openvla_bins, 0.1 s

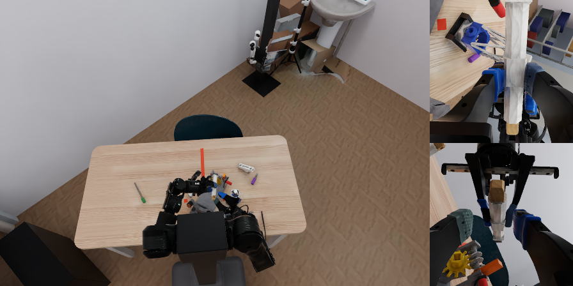R 15 252 1194, -75 -66 12, 45 -62 -64, 43. L -4 208 1216, 85 13 51, 48 -61 -63, 20. Camera 1334, -1 -51 -86

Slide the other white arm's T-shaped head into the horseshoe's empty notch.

127 126 128 129 130 129 116 128 130 129 127 129 129 0
